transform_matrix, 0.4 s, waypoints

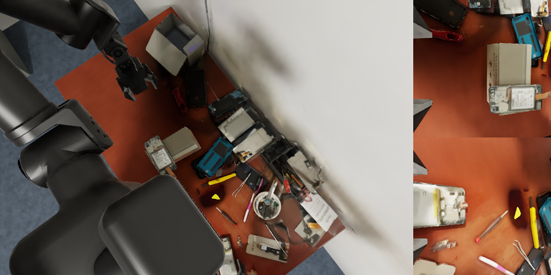R 60 -274 58, 25 59 -76, 92 -39 0, 76. L 188 385 241, -3 -36 -93, -100 9 0, 75. Camera 187 28 1048, 10 13 -99, 81 -59 0
right matrix: 0.293 0.922 0.252 0.060 0.706 -0.386 0.594 -0.274 0.645 0.004 -0.764 0.058; gripper: 0.076
left matrix: -0.079 -0.996 -0.034 0.188 -0.929 0.086 -0.361 0.385 0.362 0.003 -0.932 0.241; gripper: 0.075

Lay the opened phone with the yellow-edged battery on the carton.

right matrix: 0.292 0.923 0.251 0.061 0.706 -0.385 0.595 -0.272 0.646 0.003 -0.764 0.050; gripper: 0.078
left matrix: -0.084 -0.996 -0.035 0.187 -0.930 0.091 -0.357 0.384 0.359 0.002 -0.933 0.241; gripper: 0.077
